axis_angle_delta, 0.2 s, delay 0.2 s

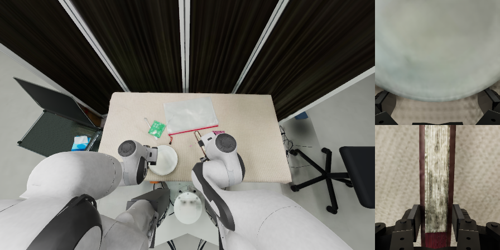R 304 -114 100, -1 0 -100, 49 -87 -1, 32. L 288 248 11, -2 1 -100, -100 -1 2, 85. Camera 197 10 866, 36 1 -93, 3 -100 0

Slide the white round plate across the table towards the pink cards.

right position: 0.8 -0.8 0.1; rotation: -0.01 0.00 -1.00 15.5; gripper: 1.3
left position: -0.6 -6.4 0.3; rotation: -0.13 -0.60 0.79 0.6
